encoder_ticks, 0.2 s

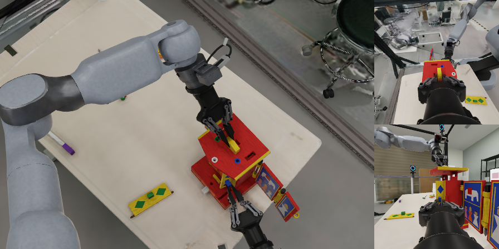R joints -35 73 -37 64 35 27 -29, 445 197 115, 31 95 3, 95 -31 -1, 11. L joints 0 -27 34 -75 -29 2 80, 489 255 249, -3 -67 -74, -100 5 -1, 14. Camera 106 -6 1335, 28 31 -91, 74 -67 0
1648,2876,1629,2780,2447,2360,1717,11,2052,1743,2433,1191,1716,2071,2956,14

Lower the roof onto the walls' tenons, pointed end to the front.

1648,2876,1629,2780,2447,2360,1717,0,2052,1740,2435,1198,1718,2068,2957,0
